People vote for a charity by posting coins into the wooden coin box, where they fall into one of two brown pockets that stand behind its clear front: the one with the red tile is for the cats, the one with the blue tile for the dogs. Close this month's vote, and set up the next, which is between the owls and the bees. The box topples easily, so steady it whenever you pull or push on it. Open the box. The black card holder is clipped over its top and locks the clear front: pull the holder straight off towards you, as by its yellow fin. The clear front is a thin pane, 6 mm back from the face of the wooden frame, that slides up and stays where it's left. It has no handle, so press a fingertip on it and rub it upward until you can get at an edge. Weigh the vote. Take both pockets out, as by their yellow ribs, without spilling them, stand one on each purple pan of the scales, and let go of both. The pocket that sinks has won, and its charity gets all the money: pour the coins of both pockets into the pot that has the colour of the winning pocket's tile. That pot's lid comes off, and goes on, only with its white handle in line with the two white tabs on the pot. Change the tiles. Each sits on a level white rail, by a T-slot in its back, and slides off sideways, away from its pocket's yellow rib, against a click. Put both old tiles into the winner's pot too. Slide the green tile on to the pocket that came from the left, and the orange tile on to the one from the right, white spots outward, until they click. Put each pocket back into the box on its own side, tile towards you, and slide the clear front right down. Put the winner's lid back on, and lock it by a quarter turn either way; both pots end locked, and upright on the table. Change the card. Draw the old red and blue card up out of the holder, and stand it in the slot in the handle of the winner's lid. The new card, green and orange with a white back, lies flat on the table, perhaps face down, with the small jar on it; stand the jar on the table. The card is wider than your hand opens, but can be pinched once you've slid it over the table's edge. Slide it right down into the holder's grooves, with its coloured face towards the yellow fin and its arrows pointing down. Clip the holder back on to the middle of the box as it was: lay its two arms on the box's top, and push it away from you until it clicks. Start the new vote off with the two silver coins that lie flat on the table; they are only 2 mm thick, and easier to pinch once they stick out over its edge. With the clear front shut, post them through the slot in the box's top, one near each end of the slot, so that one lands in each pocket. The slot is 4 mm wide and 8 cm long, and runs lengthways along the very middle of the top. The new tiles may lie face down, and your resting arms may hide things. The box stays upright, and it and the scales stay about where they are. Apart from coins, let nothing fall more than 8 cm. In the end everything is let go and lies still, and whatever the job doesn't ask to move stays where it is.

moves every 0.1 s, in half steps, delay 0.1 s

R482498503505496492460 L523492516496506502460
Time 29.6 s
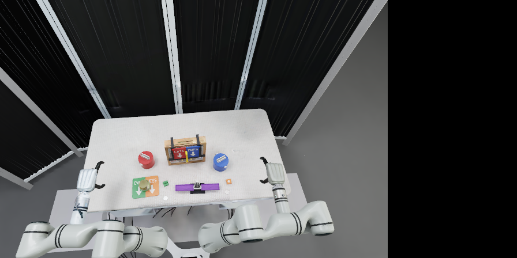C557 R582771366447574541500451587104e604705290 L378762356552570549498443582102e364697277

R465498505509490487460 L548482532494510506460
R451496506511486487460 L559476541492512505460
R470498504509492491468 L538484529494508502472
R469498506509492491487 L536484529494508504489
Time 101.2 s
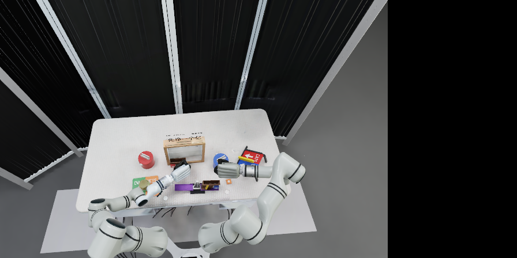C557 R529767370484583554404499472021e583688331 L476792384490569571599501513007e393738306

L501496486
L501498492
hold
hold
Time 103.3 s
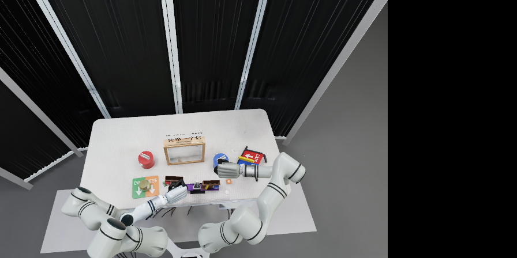C557 R529767370484583554404499472021e583688331 L473773349489569571599512504007e382718312

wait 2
L520518502
L536536503
L540538501
L524520500
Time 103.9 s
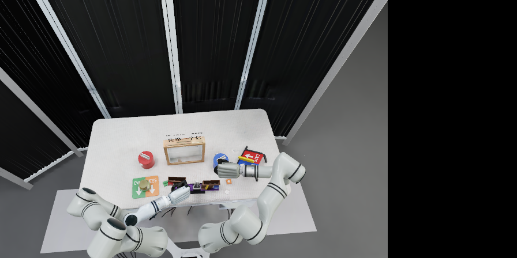C557 R529767370484583554404499472021e583688331 L478779350489569571599512504007e385722313

L518516499
L518520501
L520520502
L518514501
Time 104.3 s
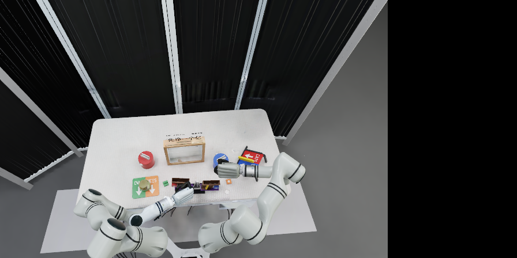C557 R529767370484583554404499472021e583688331 L482782350489569571599512504007e388727313

L514512501
L512510501
L512510501
L512510501
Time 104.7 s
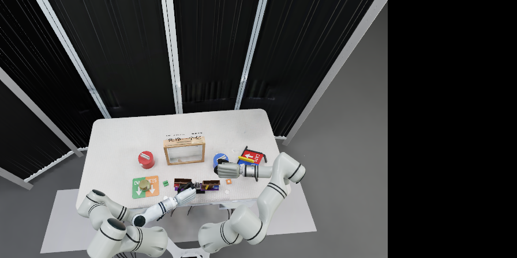C557 R529767370484583554404499472021e583688331 L484784350489569571599511504007e391729313

L510512501
L506506500
hold
hold
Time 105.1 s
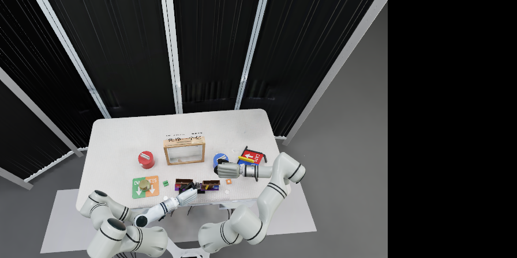C557 R529767370484583554404499472021e583688331 L485786351489569571599512504007e392731313

hold
L502508498500498500498
L502514498500496500498
L500518498502496500498
L500516500502496500498
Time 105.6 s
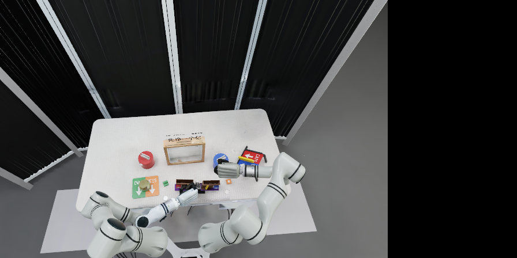C557 R529767370484583554404499472021e583688331 L486788350488569572599512505007e393733312

L500514498
L500514498
L498510500
L498506500
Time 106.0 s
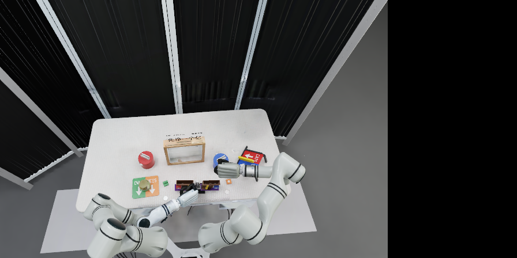C557 R529767370484583554404499472021e583688331 L486790350487568572599512507007e395735311

hold
hold
hold
hold
hold
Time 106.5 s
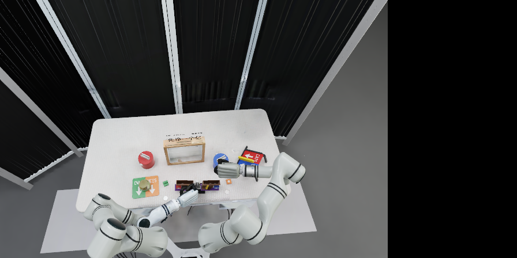C557 R529767370484583554404499472021e583688331 L486790350487568572599511506007e395735311

L500500496498500500524
L500500494498500500524
L501500492500500500513
L498498494500500500505
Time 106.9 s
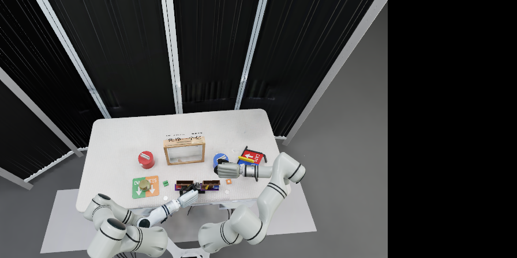C557 R529767370484583554404499472021e583688331 L486790350487569571599512507019e395735311

L501494486
L501492482
L501496482
L503496484
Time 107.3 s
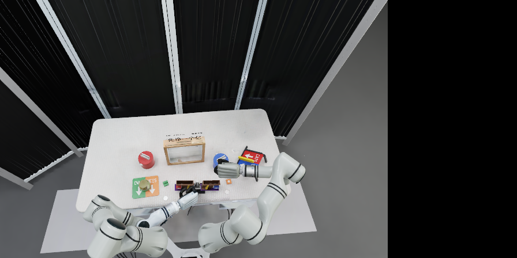C557 R529767370484583554404499472021e583688331 L486790346487569571599512506020e394736310

L503494486
L503494486
L501494486
L501496490
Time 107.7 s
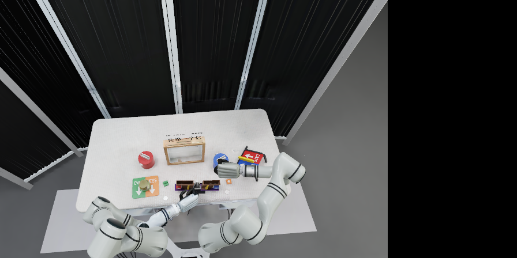C557 R529767370484583554404499472021e583688331 L486789344487569571599512506020e394737308

L500498496
hold
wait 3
R502504504492512505510
R501508510483524511510
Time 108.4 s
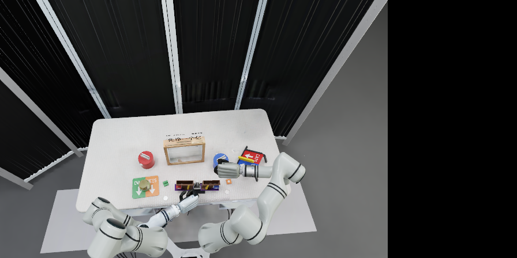C557 R529767371484584552403498475025e584688330 L486789343487569571599511506020e394737308

R501510512481528515506
R501508512481528515500
R503510510479528514500
R503508512481530515500
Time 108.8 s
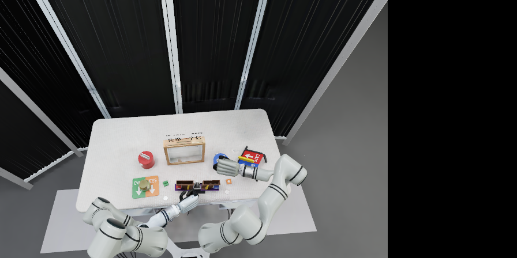C557 R529769373485589543401486496028e586690329 L486789343487569571599511506020e394737308

R501510512481530515500
R501510510479528514500
R501510510479528514500
R501508512481530515500
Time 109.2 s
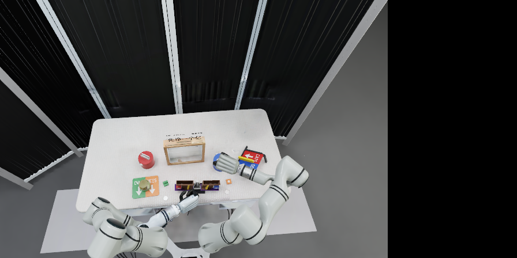C557 R530770376484593533405477519028e587691328 L486789343487569571599511506020e394737308

R503508512481530515500
R503510512479528514500
R501510510479528514500
R501510510481528515500
